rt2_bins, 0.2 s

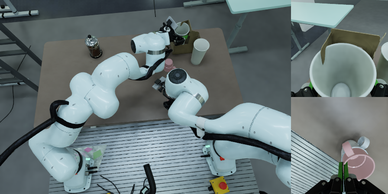R 219 -161 101, 6 -7 -100, 69 -72 9, 4. L 634 -266 163, 44 -85 -31, -89 -46 1, 81. Camera -171 10 1131, 40 -2 -92, -10 -99 -2

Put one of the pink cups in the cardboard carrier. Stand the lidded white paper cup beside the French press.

0 128 128 129 128 128 128 255 126 130 150 128 128 128 26
